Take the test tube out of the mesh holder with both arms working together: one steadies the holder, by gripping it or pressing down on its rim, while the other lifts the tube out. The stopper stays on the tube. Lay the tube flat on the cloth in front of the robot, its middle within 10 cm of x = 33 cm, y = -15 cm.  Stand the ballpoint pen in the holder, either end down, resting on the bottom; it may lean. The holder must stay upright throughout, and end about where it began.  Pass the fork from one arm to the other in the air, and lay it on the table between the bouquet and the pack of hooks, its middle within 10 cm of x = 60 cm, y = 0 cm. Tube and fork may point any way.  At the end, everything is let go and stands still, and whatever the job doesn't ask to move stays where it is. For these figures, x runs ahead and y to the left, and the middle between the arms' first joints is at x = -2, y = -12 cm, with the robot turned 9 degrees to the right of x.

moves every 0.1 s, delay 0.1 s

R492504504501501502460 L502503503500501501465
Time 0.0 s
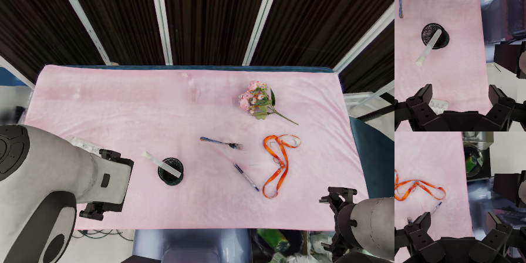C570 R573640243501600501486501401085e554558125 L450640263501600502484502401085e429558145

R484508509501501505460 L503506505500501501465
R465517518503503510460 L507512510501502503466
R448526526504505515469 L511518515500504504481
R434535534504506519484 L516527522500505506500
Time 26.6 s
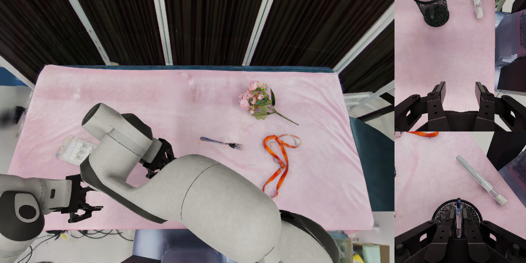C570 R480690283551582475455501411009e528591225 L421687260541591503507500400046e423550174

R502499498
R502499498
R501500498
hold
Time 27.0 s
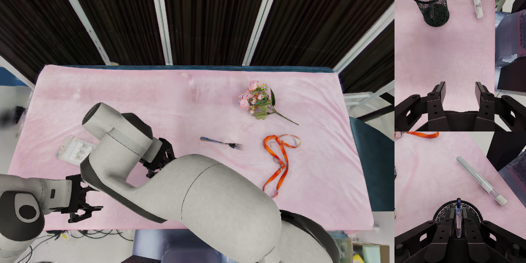C570 R480690283552582475455501411009e528591225 L421687259541591503508500400046e423550174

hold
R500500499499500500523
R500500499499500500523
R500500499499500500523
R500500499499500501513
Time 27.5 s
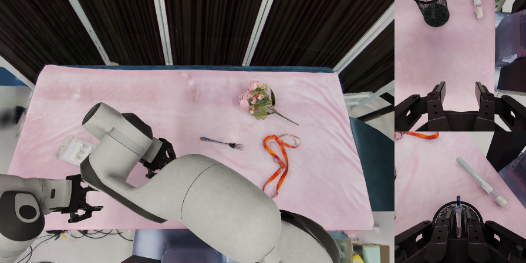C570 R480690282552581474455501411025e528591225 L422687259541591503508500400046e423550174

hold
hold
hold
hold
hold
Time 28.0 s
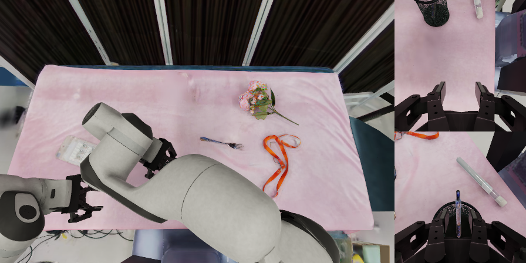C570 R480690282552581474455500411032e528591225 L422687259541591503508500400046e423550174

hold
hold
hold
R498492500
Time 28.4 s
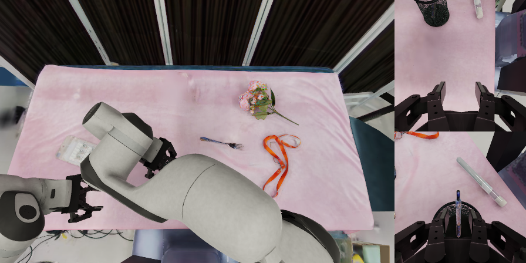C570 R480689283552582474455500410032e528591225 L422687259541591503508500400046e423550174

R496483501
R493465503
R492450505501500501500
R511451518503498507500
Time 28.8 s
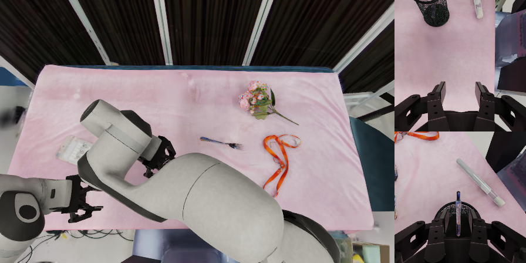C570 R480686283551582474455499410032e529590225 L422687259541591503508500400046e423550174

R532457529505496513500
R555477537507495518500
R571496539507495520500
R578514534507494521500
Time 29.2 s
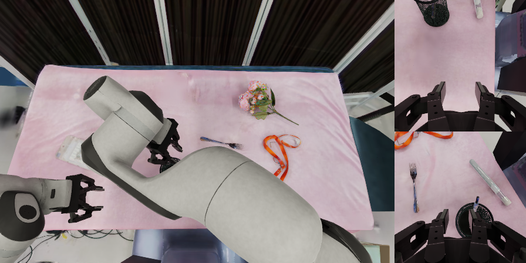C570 R486675295541589481460499408032e536583223 L422687259541591503508500400046e423550174

R577525527507494521500
R570533522507493521500e546471480
R565537520508493521500e541480484
R559542519508494520500
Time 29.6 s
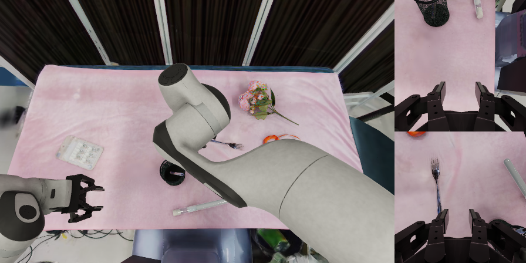C570 R509683308521597489467497406032e554576221 L422687259541591503508500400046e423550174

R555545519508494519500
R542546513507495517500
R529546510506496516500
R513539505505497513500
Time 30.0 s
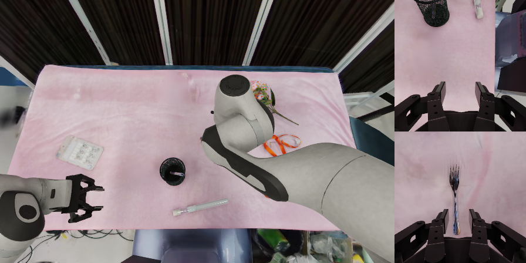C570 R526696315502600498474499403032e566576221 L422687260541591503508500400046e423550174

R503532502503498510500
R497519500502499506500
R495508499501500504500
R496500499
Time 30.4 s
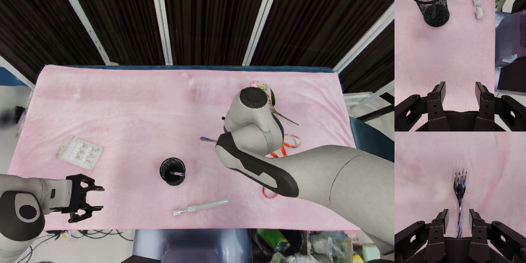C570 R529706316493600501477499403032e571580224 L422687260541591503508500400046e423550174

R497497499
R498498499
R499498499
R500498499
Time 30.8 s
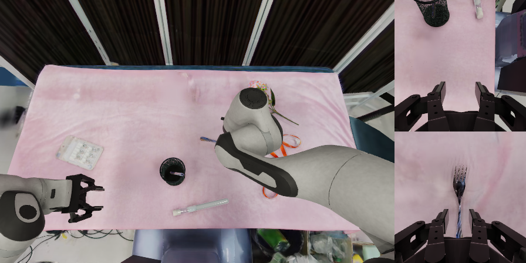C570 R528706317492600501476499403032e571581224 L422687260541591503508500400046e423550174

R502499498
R502499498
R503499497
R503499498
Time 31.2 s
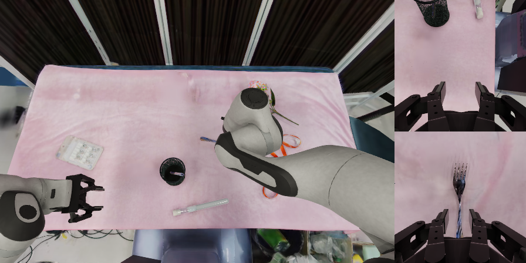C570 R528706317491600501476499403032e571581224 L422687260541591503508500400046e423550174

R502498498
R501498499
hold
hold
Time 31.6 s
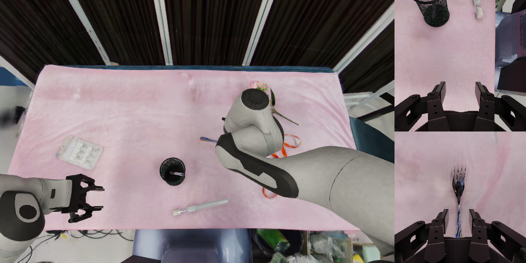C570 R528706316491600502476499403032e571580223 L422687260541591503508500400046e423550174

hold
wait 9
R500508501
R499515501
R499516501
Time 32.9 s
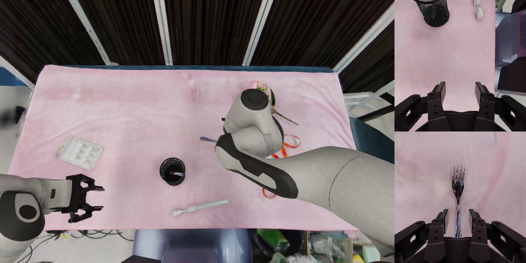C570 R529706316492600502476500403032e571580223 L422687260541591503508500400046e423550174

R497519501
R497520501
R497519502
R498515503
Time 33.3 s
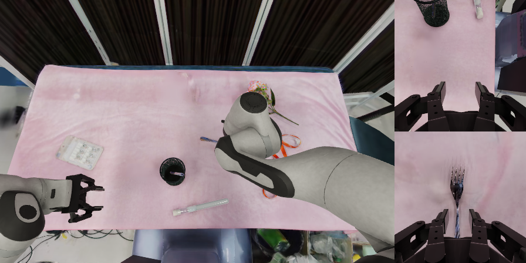C570 R528710315491600501476499403032e570581225 L422687260541591503508500400046e423550174

R498514504
R499513504
R499512505
R499512505
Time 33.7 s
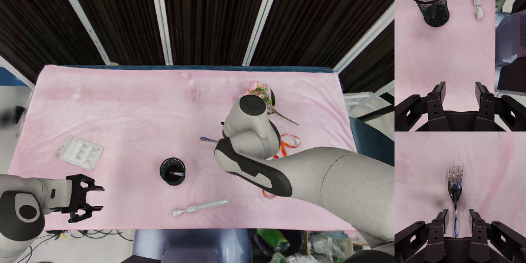C570 R528713315491600501476499403032e570583226 L422687260541591503508500400046e423550174

R499512505
R499511506
R499510506
R499509506
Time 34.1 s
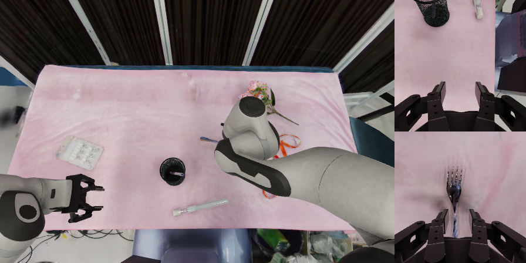C570 R528714314491600501476498403032e570583226 L422687260541591503508500400046e423550174

R500507507
R500507507
R500506507
R500506507
R500506506
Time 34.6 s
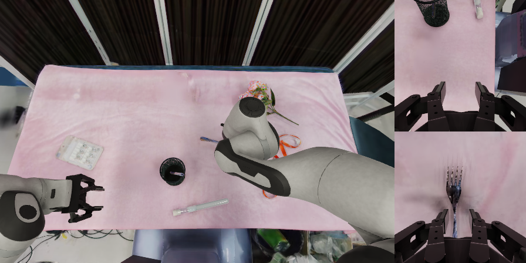C570 R528715315491600501476499403032e570584227 L422687260541591503508500400046e423550174

R499505505
R499503503
R499500501
R499499500
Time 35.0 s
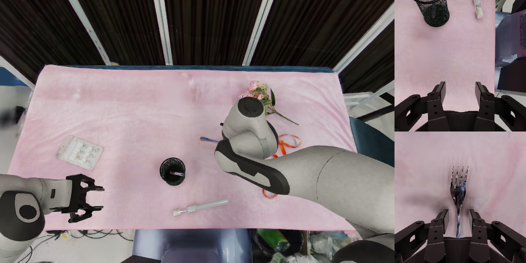C570 R528716316492600502476500403032e571585228 L422687260541591503508500400046e423550174

hold
hold
R499499499500500500468
R499499499500500500468
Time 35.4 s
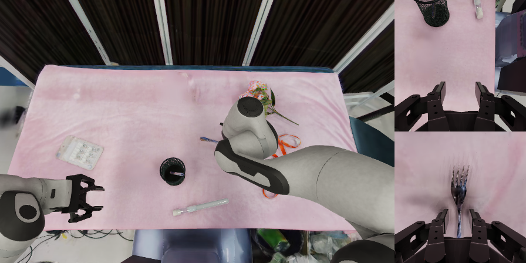C570 R528716316492600502476500403031e571586228 L422687260541591503508500400046e423550174

R500499499500500500469
R501498497499500500484
R501498497499500500494
R501498497499500500494
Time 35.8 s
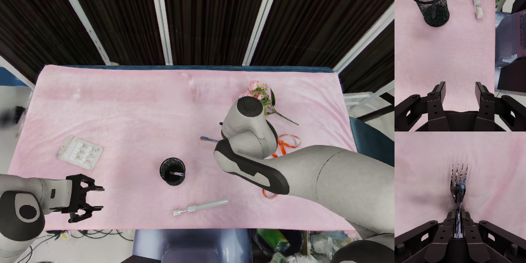C570 R527716317492600502476500403006e571585228 L422687260541591503508500400046e423550174

R502498497499500500494
R502498497
R502498497
R502498497
R502498497
R502489497 L503494504500501501500
R502480497 L507487508
R501462498500499502494 L518479522500502502500
R501446499501498504494 L527471535500503503500
R499428498502496507494 L539467549500505503500
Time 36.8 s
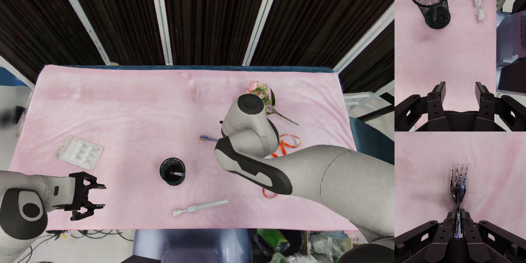C570 R527712317491600502476499403006e572584226 L424685262539592503507500400046e424550174

R497416496502494509494 L549466557499506503500
R488415495502493509494 L555470562499507503500
R480418496501492509494 L555476564497507504500
R469439498501493509494 L554485565496507504500
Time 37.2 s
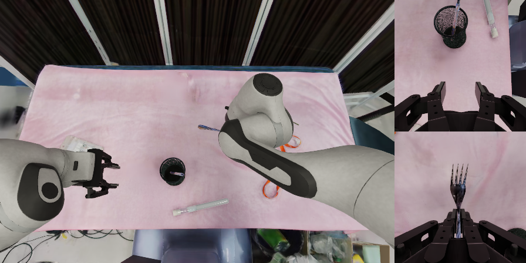C570 R525688320482598504480500402006e575575219 L438674278536593505502505400046e426550177

R461457502501493508494e487489492 L553492566494507505500
R464478505501495507494e487498501 L554498567494507505500
R469491505500496506494 L556501568494507506500
R480498504499497505494 L558503568495507506500
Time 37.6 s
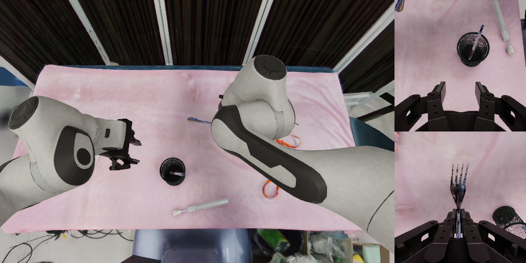C570 R516674320476597504485501401006e573571215 L455667295533594503495505400046e432550190

R488501503499497504494 L560505567495507506500
R493502504499498503494 L562508564495506504500
R495503504499498503494 L563512560495504503500
R494502503499498503494 L555516550495502503500
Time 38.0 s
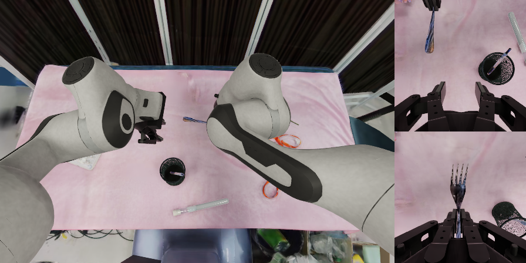C570 R513674320475597504486500401006e572571215 L474666312529596501489504401046e441553205

R494502503500498503494 L548520540496501502500
R494501503 L535520527496501502500
R496501502 L526519517496501501500
R498500502 L516515511496500501500
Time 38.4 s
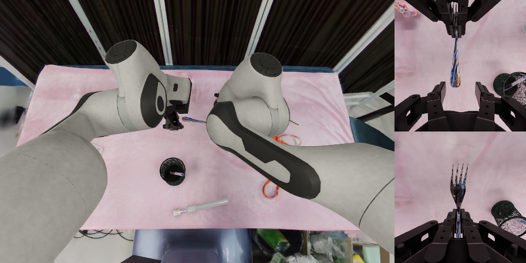C570 R512674321473596503488500401006e571572216 L488669322528596499488503401046e449558216

L511512507497500501500
L506509505
L505507504
L504507504
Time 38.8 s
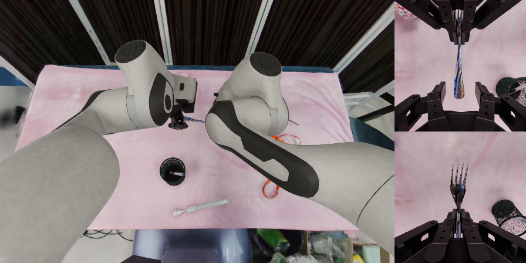C570 R512674321473596503488500401006e571572216 L491671323528596499488502401046e451560219

L503507504
L503507504
L503507504
L503506504
L502505504
L501503503
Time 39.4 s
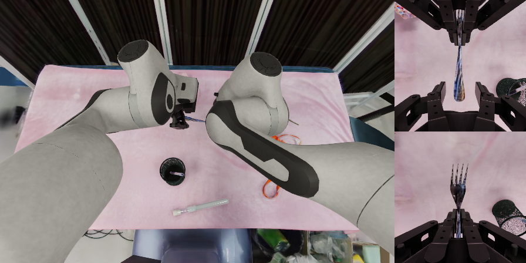C570 R512674322473596503488500401006e571572216 L492673323528596498488501401046e451560220

L499501502
L498499500
L498498499
L498498498
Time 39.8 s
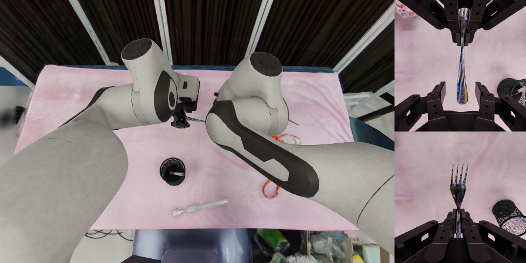C570 R512674322473596503488500401006e571572216 L492674325527596497488500401046e452562222

L499498498
L500498497
L500498497
L500498497
L500498498
L499498498
L499498498
L499498498
L499498498
L499498498
L499499498
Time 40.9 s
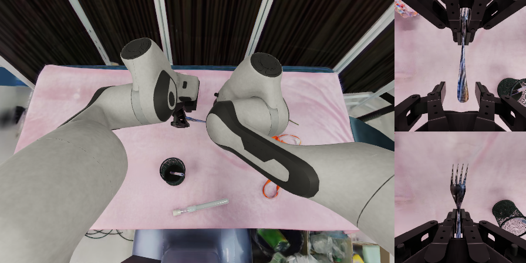C570 R512674321473596503488500401006e571572216 L492673325527596497488500401046e452562222

L499500497
L499500497
L499501497
L499501498
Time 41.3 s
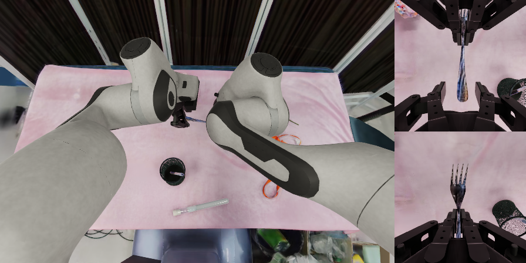C570 R512674321473596503488500401006e571572216 L492673324527596497488500401046e452561221

hold
hold
hold
hold
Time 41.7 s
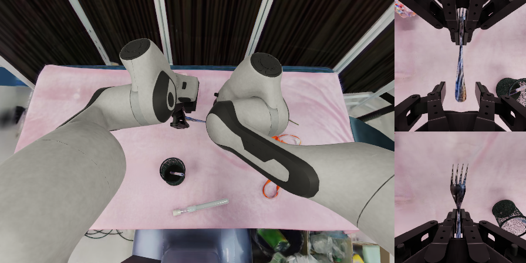C570 R512674321473596503488500401006e571572216 L492673324527596496488500401046e452561221

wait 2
L500500501500500500460
L500500501500500500460
L500500501500500500460
L500500501500500500470
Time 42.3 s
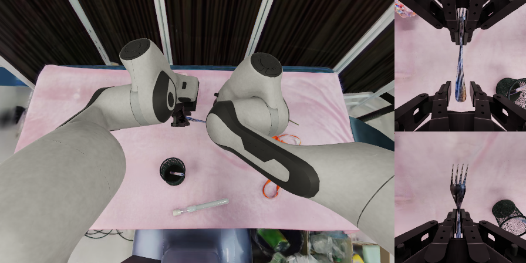C570 R512674321473596503488500401006e571572216 L492673324527596496488500401016e452561221

L500500501500500500484
L500500501500500500484
L500500501500500500484
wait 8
R500500499500500500540
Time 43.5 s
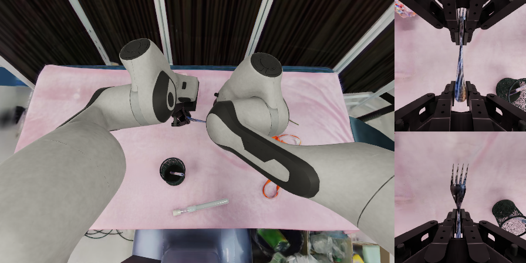C570 R512674321473596503488500401006e571572216 L492673324527596496488500401016e452561221

R500500499500500500540
R500500499500500500540
R500500500500500500528
R501500500500500500516
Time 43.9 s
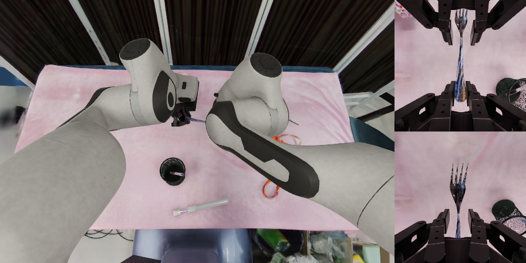C570 R512674321473596503488500401036e571572216 L491673324527596496488500401016e452561221

hold
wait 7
R502490500
R505480499
R515463496500500500539 L492500501
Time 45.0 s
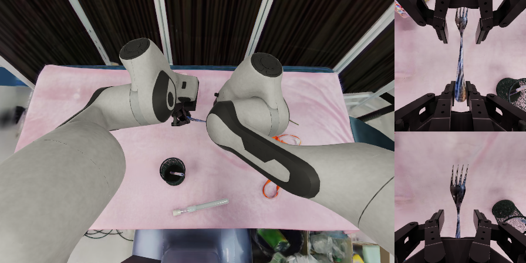C570 R512674321472596504488500401046e571571215 L491673324527596496488500401016e452561221

R525450492499500500539 L482499501
R538452487499500499539 L463502502500499499490
R547459483499500499526 L446504502500498499490
R542474483498500499514 L432516500499496498490
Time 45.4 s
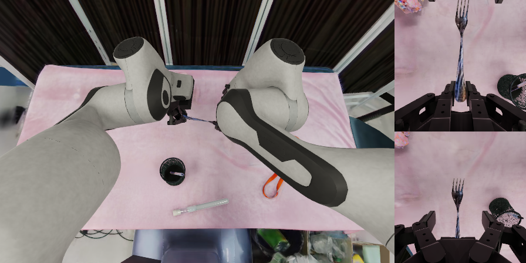C570 R519661321472596505488501401077e572567209 L486673326527596497489500401016e451561222

R533485483 L425527496499495497490
R517493488 L431545493499494496490
R505497492 L440559494499494497490
R498499495 L456573497500495498490
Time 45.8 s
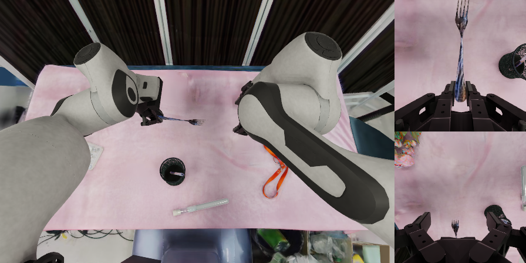C570 R530656317473596504487501401085e573562202 L465679327531595498494500400016e446562224

R496498497 L468581500500496500490
R497498498 L481575501
R498497499 L490566502
R499497499 L497550503
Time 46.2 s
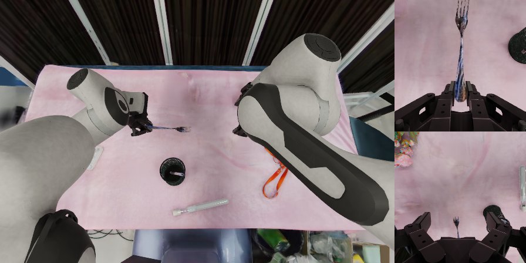C570 R529656316473596504488500401085e573562202 L454699325533594499499499400016e445568233

R499497500 L500536506
R500497501 L500525507
R500497501 L499519507
R500498502 L499515507
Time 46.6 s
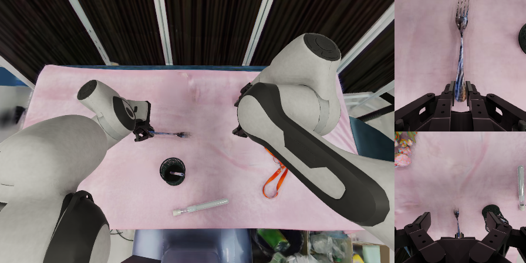C570 R529656316473596503488499401085e573562202 L453710325533595498499498400016e446573238

R500499502 L499513506
L499512506
L499511505
L499510505
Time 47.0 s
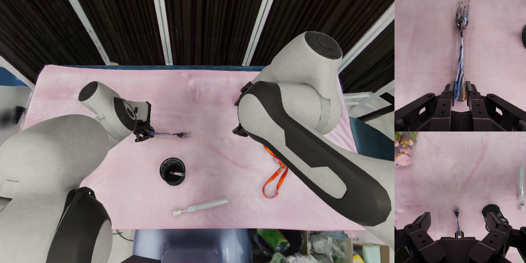C570 R529655316473596503488499401085e573562202 L453712325533594498499499400016e446574239

L499509505
L499509505
L500508505
L500508504
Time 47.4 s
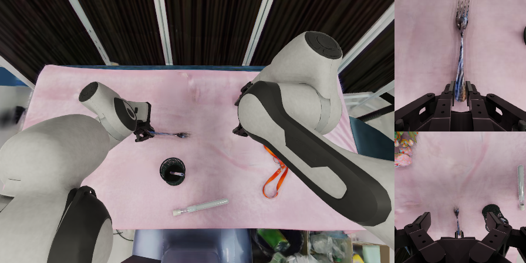C570 R529655316473596503488499401085e573562202 L453712325533595499499499400016e446575240

L500506503
L500503502
hold
hold
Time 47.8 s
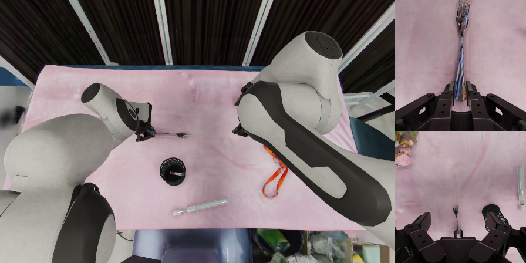C570 R529655316473596503488499401085e573562202 L453714326532595499499500400016e447576241

hold
hold
hold
hold
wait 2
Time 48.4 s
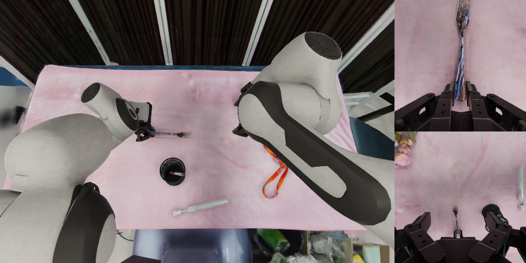C570 R529655316472596503488499401085e573562202 L453714326532595499499500400016e447576241

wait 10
L500499499500500500526
L500499499500500500526
L500499499500500500526
L500499499500500500517
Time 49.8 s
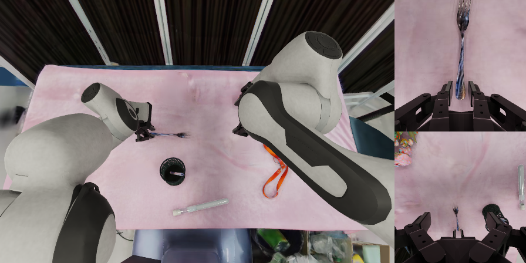C570 R529655316472596503488499401085e573562202 L453714326532595500499500400031e447576241

L500499499500500500505
hold
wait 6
L499490498
L498481498
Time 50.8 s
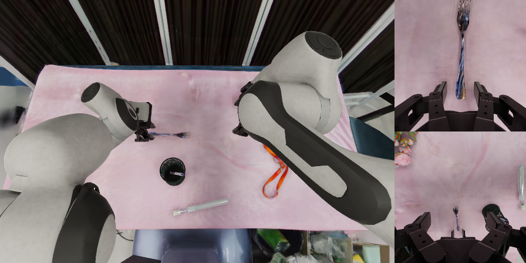C570 R529655316472596503488499401085e573562202 L453714327532595500499500400042e446575241

L496463498500500500540
L493447496499500500540
L491440493498500500540
L490437491497500501530
